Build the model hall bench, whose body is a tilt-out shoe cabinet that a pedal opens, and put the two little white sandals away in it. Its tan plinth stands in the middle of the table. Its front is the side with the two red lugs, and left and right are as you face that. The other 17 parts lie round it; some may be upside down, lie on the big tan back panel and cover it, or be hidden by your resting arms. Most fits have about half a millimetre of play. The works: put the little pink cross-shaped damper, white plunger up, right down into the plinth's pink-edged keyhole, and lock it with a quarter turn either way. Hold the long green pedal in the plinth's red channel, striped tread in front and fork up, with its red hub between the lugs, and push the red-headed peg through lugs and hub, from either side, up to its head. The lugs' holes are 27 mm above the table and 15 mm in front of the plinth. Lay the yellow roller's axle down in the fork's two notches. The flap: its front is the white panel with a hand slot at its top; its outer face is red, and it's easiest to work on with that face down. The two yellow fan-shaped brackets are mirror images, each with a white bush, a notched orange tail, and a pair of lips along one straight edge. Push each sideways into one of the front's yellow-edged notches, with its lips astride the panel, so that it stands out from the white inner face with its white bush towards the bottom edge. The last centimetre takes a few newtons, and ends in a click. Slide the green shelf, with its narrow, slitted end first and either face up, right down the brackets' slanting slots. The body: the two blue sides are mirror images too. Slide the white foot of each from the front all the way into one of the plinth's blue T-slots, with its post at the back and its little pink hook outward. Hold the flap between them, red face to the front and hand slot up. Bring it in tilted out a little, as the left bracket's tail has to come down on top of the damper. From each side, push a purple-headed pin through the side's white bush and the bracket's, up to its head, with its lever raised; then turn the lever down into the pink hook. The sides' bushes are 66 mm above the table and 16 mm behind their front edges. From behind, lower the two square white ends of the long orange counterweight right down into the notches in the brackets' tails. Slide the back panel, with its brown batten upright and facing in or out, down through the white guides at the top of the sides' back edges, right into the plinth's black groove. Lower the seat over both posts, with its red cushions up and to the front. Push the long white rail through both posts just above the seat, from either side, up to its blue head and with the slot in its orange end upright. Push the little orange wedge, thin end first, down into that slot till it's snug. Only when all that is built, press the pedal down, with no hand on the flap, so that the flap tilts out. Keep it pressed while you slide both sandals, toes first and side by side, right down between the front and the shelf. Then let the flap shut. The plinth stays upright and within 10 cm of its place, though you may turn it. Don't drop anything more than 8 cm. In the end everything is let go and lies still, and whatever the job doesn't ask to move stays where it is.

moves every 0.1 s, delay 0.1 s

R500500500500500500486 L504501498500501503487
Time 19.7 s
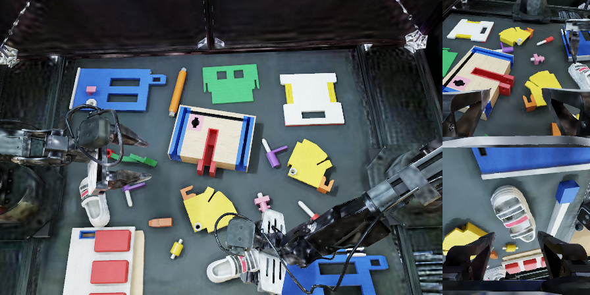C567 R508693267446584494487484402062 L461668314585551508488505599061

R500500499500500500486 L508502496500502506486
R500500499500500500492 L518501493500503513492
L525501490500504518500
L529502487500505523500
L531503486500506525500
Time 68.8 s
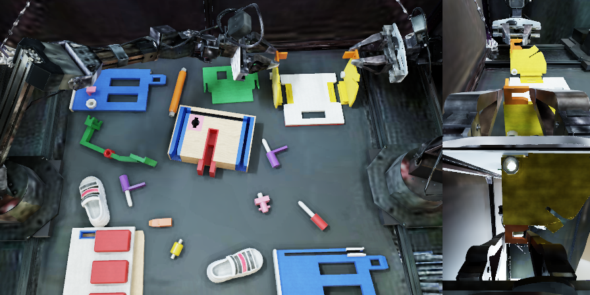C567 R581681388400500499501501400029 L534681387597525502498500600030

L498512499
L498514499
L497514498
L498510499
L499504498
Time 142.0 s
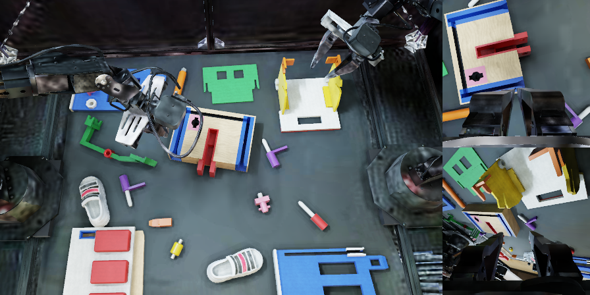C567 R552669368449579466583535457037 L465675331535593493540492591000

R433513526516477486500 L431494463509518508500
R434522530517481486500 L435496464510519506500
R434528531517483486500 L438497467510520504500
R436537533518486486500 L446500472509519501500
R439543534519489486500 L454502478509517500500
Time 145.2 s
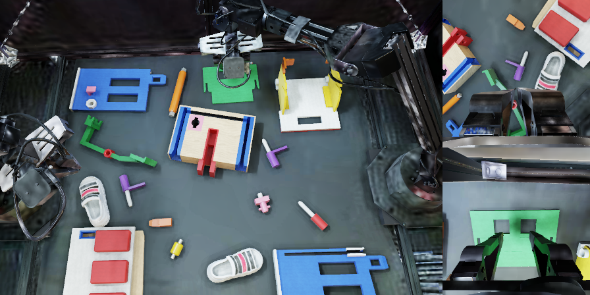C567 R505699393502600500600498506037 L427664308538592501573469561000

R497496502 L501509500500500505500
R497496502 L501509501500499505500
R497496502 L501509501500500505500
R497496502 L501509500500500505500
R497503503 L501509501500499505500
R498511503 L501509501500499505500
R499518503500500502500 L501509501501499505500
R501523501 L501509501500499505500
R501522500 L501508500500500505500
R501514501 L501509500500500505500
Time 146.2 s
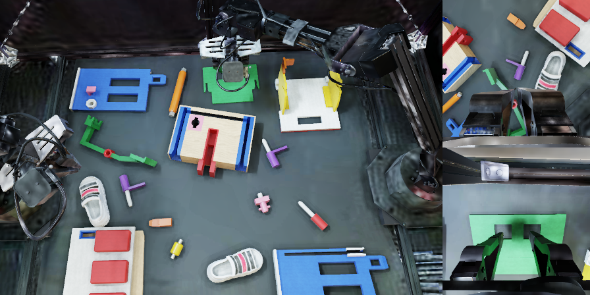C567 R504704393500600500600500505037 L427664308538592502573469561000

R501511501 L501509500500500505500
R501511501 L501509500500500505500
R502512501 L501508500500500505500
R501511501 L501509500500500505500
R500508501 L501508500500500505500
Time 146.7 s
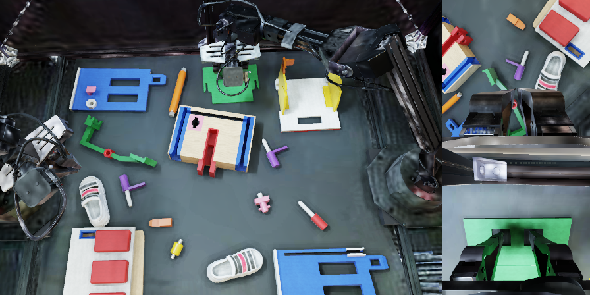C567 R504709394500600500600500505037 L427664308538592502573469561000

R501508500 L501509500500500505500
R500504500 L501509500500500505500
R499499500501499500500 L501509500500500505500
L501509500500500505500
L501509500500500505500
L501509500500500505500
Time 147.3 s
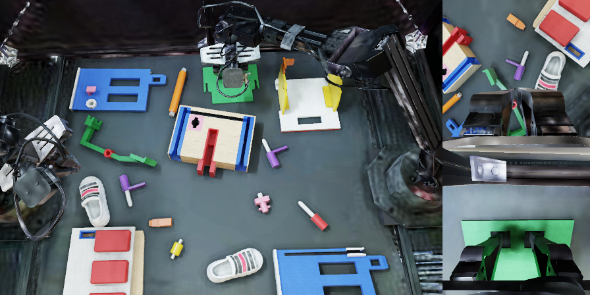C567 R504710394500600500600500505037 L427664308538592502573469561000

L501509500500500505500
L501509500500500505500
L501509500500500505500
L501509500500500505500
L501509500500500505500
L501509500500500505500
L501509500500500505500
L501509500500500505500
L501509500500500505500
L501510500500500505500
L501509500500500505500
L501509500500499505500
L501509500500500505500
L501509500500500505500
L501509500501500505500
L501509500500500505500
L501509500500500505500
L501509500500500505500
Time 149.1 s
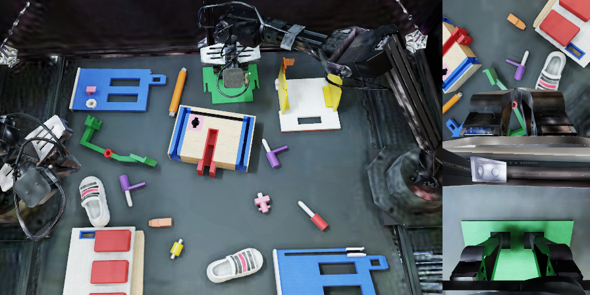C567 R504710394500600501600500506037 L427664308538592502573469561000

L501509500500500505500
L501508500500500505500
L501509500500500505500
L501509500500500505500
R500500499500500500462 L501509500500500505500
R500500499500500500462 L501509500500500505500
R500499500500500500477 L501509500500500505500
R499500499500500500482 L501509500500500505500
R500500500500500500482 L501509500500500505500
